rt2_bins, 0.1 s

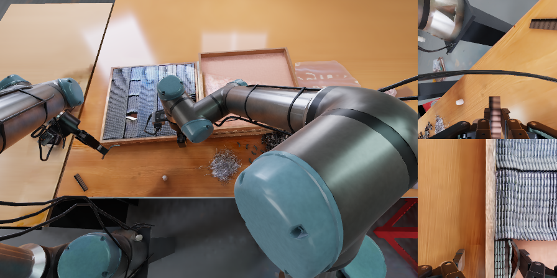R 414 131 16, 0 0 -100, 100 5 0, 70. L 328 405 91, -37 -60 -71, 38 60 -70, 17. Camera 48 24 787, 42 1 -91, -1 -100 -2

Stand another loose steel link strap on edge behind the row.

0 127 128 128 128 128 128 51 128 128 128 128 128 128 255
